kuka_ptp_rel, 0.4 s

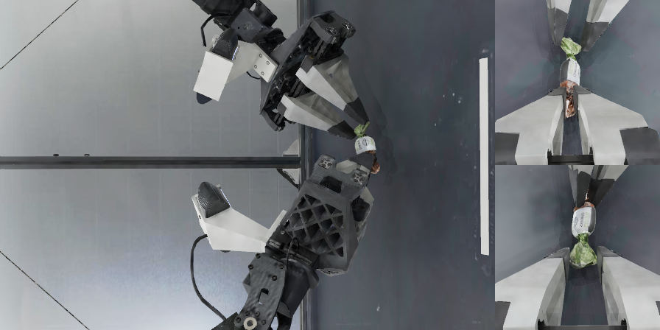R joints -45 30 24 -100 -51 28, 177 -41 32, -39 72 -58, 77 60 22, 19. L joints 12 21 36 -38 -22 12, 140 13 33, 38 -67 -63, -77 -61 18, 5. Camera -300 1 232, 99 1 -17, -17 1 -99

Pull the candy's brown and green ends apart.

R: PTP_REL {A1 -0.37, A2 0.04, A3 -0.14, A4 -0.35, A5 -0.22, A6 0.08}
R: GRIP(13.2)
L: PTP_REL {A1 -0.05, A2 -0.19, A3 0.20, A4 -0.12, A5 -0.02, A6 0.07}
L: GRIP(0.7)
